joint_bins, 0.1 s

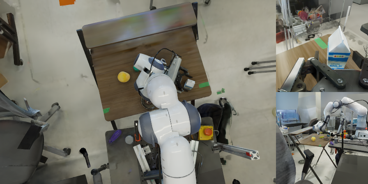R joints 5 60 -2 -89 -53 99 -28, 535 -168 44, -38 -82 -42, -91 42 1, 81. Camera 283 130 1367, 18 -1 -98, -10 -100 -1

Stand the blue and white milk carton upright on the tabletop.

129 128 128 128 129 127 128 232
